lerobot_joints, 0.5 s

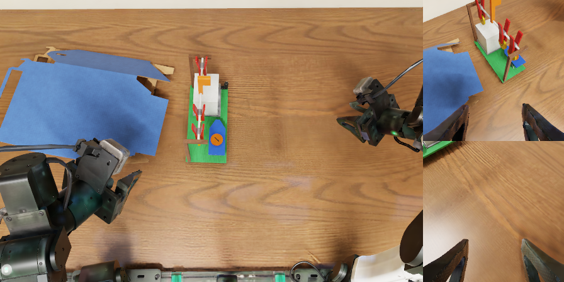R joints -22 99 66 -39 -44 -64, 378 -284 119, 46 55 -69, 75 -66 -3, 49. L joints 8 43 58 -62 34 31, 210 191 270, 64 -45 -62, -57 -82 1, 50. Camera 53 36 883, 32 0 -95, 0 -100 0
{"right_j1.pos": -22.4, "right_j2.pos": 99.0, "right_j3.pos": 66.3, "right_j4.pos": -39.2, "right_j5.pos": -43.9, "right_j6.pos": -64.0, "right_grip.pos": 53, "left_j1.pos": 8.1, "left_j2.pos": 43.2, "left_j3.pos": 58.4, "left_j4.pos": -62.0, "left_j5.pos": 33.6, "left_j6.pos": 30.7, "left_grip.pos": 54}

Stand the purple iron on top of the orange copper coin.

{"right_j1.pos": -30.4, "right_j2.pos": 102.7, "right_j3.pos": 70.9, "right_j4.pos": -34.8, "right_j5.pos": -42.9, "right_j6.pos": -57.9, "right_grip.pos": 54, "left_j1.pos": 8.1, "left_j2.pos": 43.2, "left_j3.pos": 58.4, "left_j4.pos": -62.0, "left_j5.pos": 33.6, "left_j6.pos": 30.7, "left_grip.pos": 53}
